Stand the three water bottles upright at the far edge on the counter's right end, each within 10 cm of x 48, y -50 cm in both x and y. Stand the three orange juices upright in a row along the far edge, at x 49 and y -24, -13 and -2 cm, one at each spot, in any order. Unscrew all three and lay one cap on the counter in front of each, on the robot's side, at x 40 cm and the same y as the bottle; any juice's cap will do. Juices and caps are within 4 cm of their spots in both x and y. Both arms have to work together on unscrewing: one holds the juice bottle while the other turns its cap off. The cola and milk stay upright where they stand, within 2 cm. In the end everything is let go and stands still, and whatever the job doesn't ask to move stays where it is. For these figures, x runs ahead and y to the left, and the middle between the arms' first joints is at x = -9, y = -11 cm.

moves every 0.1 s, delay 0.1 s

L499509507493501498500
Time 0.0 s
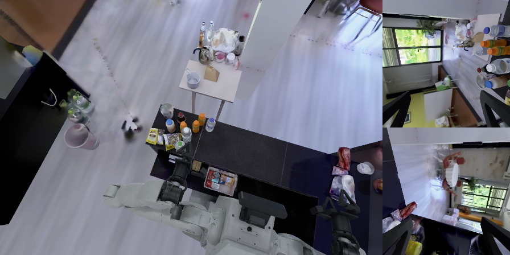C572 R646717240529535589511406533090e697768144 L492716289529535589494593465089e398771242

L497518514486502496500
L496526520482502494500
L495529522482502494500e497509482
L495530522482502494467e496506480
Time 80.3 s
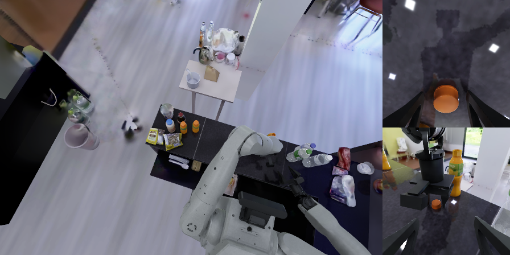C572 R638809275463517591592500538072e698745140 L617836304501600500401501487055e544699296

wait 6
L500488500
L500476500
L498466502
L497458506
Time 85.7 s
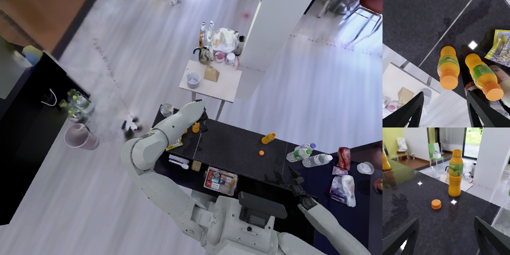C572 R638809275463518591592500538072e698745140 L504788347500600500407501463055e443678275

L494497502
L498498501
L500498500
L500498500
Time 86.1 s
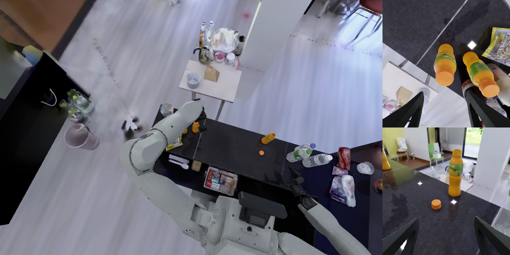C572 R638809275463517591592500538072e698745140 L502787347500600500408500462055e442678274

L500498500
L500498500
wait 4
L501509499
L501519498
L501527498
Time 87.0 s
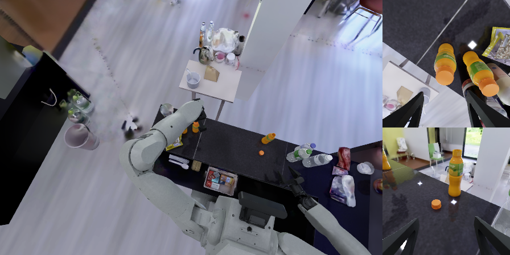C572 R638809275463518591592500538072e698745140 L502788348501600502407501462055e442679275

L501532496
L500527497e496515512
L499521498e495514509
L501512499500499499460
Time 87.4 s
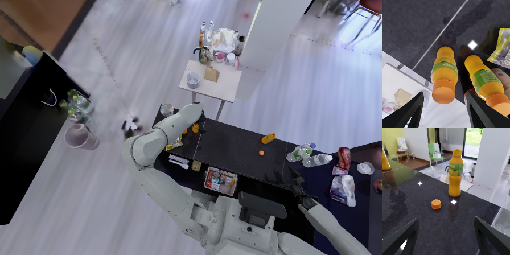C572 R638809275463518591592500538072e698745140 L502798347501600501407501462055e442683278

L500506499500500500460
L501502500500500500460
L500501500500500500469
L500501500500500500469
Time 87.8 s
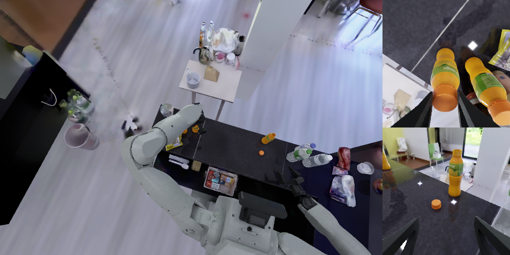C572 R638809275463518591592500538072e698745140 L502799347501600500408501462031e441684279

L501501500500500500469
L500487500
L500472500
L500476501
L503484505
L503494503
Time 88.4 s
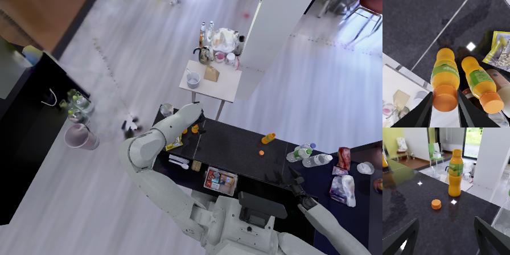C572 R638809275463518591592500538072e698745140 L502793346501600500408501462031e440682277

L500498501
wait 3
L512499499
L524499497
L534499496500502500490
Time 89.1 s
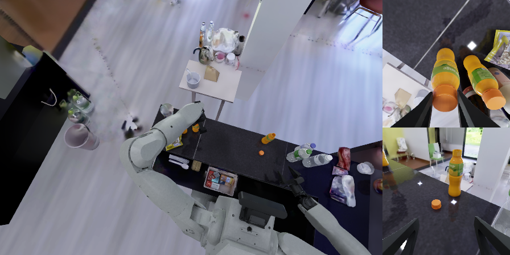C572 R638809275463518591592500538072e698745140 L506792346500600501408501462031e443681278

L536501494500504500490
L534503494500506501490e517502515
L535503494500508500490e516504515
L536503494499509500490
